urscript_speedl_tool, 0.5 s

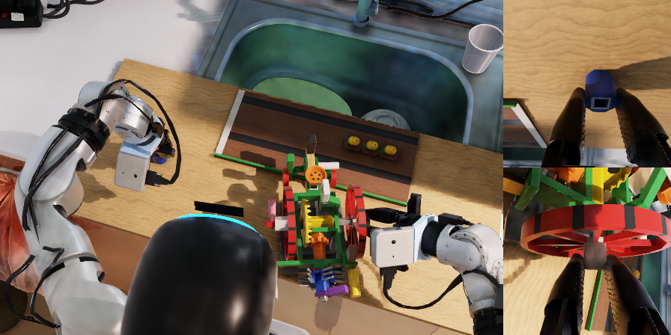R 174 768 321, -65 59 48, -4 -65 76, 18. L -159 821 476, 9 97 23, -96 1 29, 25. Camera 860, 0 88 47, 100 0 0

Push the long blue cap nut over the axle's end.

speedl(in_tool([0.019, 0.000, 0.015, 0.00, 0.00, 0.00]), a=5) # right
rq_move(255) # right
speedl(in_tool([0.000, 0.000, 0.000, 0.00, 0.00, 0.00]), a=5) # left
rq_move(255) # left
